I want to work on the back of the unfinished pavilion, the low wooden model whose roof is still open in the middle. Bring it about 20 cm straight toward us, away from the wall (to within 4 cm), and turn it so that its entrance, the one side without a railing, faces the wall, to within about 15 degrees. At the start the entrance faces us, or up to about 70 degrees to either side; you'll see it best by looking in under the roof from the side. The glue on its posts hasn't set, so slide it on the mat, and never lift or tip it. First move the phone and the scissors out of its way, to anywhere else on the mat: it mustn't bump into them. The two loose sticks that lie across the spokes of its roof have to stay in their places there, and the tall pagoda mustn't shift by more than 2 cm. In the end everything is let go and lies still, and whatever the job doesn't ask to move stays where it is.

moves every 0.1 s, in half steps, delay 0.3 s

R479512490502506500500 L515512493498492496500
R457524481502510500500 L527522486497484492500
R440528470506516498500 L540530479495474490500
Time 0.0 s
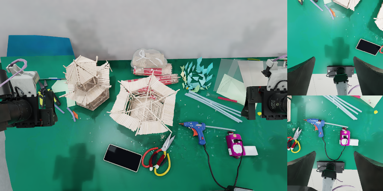C563 R598646311498588547600500504087 L420643301502588547600496503087

R436522463510522497500 L546524477499468488500
R438522464510528497500 L546522475501464488500
R442526468508532497493 L544524477501462488500
R446530472508534497493 L544526477501462488500
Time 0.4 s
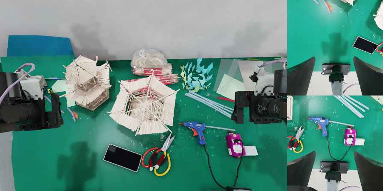C563 R589652308498589546600500504087 L424649299503591542599492510087

R448530474510536497500 L544528479499460488500
R448530474512536499500 L542528479499460488500
R448528476514536499500 L541528481499460486500
R447528480516536499500 L541530481501460486500
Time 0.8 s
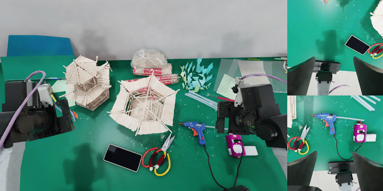C563 R576659302504589546600498496081 L432655295502592539596487524087

R447530482516538499495 L543530483501460486500
R447532484516538499495 L543532483499460488500
R447534488516538499500 L541532485499460488500
R445540488514536499500 L541534485499458486500
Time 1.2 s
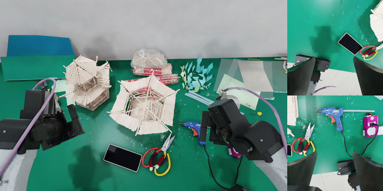C563 R565666295510588547599495487080 L440661291502594535590483540087

R445542488514536499500 L539534487501458486500
R445542488514534499500 L539532487501458486500
R445544488514534499494 L539534487499460486500
R445544488516532499494 L541536487499460486500
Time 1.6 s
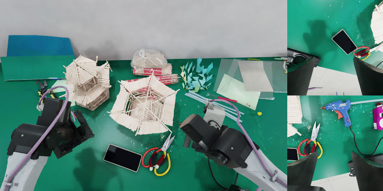C563 R554673291517586548597495475076 L448668287502595532581480555087

R445546488516532499500 L541538489499460486500
R445548490516530499500 L539538489499460486500
R444550492516530501500 L537538491497460486500
R440546494516528501500 L537538491497460486500
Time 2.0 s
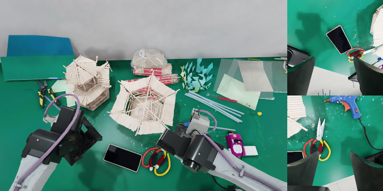C563 R543681287524584548593494463071 L455676284503596529570477568087

R438546498516524503500 L539540491497460486500
R434544499516520505500 L539542491497460486500
R432544501516516507500 L539542493497460486500
R432542503513512509500 L541550493497460486500
